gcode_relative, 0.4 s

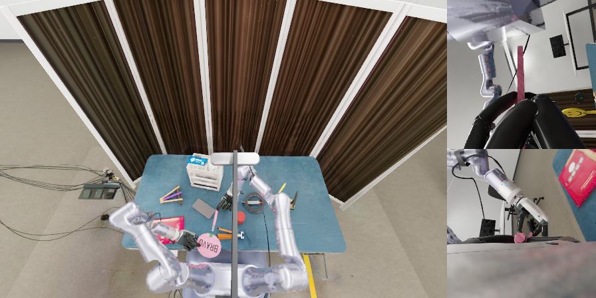R 312 63 265, -50 84 -21, 28 -7 -96, 12, tips -11 99 107, -31 107 138, -31 74 86, -43 74 67, -58 71 57. L 146 143 189, -22 -93 28, 27 -34 -90, 6, tips 16 99 108, 42 103 136, 34 77 77, 47 83 63, 62 81 51. Camera -63 18 1289, 62 2 -79, 3 -100 0

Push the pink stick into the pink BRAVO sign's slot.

T1 G91 G1 X-11.3 Y1.7 Z-4.5 A0.3 B0.8 C-0.5 S0.0
T2 G91 G1 X0.0 Y0.0 Z0.0 A0.0 B0.0 C0.0 S0.0
